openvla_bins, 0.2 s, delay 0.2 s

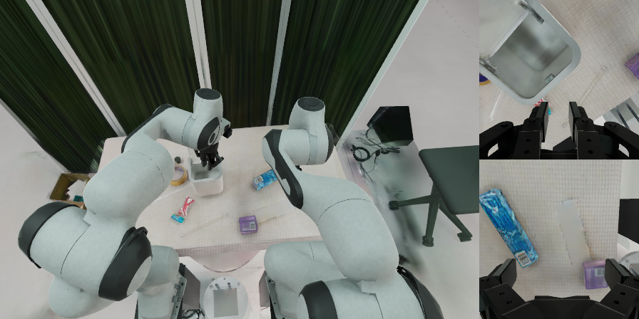R 184 33 954, -1 55 84, 6 84 -55, 85. L -122 18 986, -10 62 77, 81 50 -30, 21. Camera 1125, 0 -53 -85

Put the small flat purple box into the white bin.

128 128 128 128 128 128 255 138 142 129 131 122 119 236
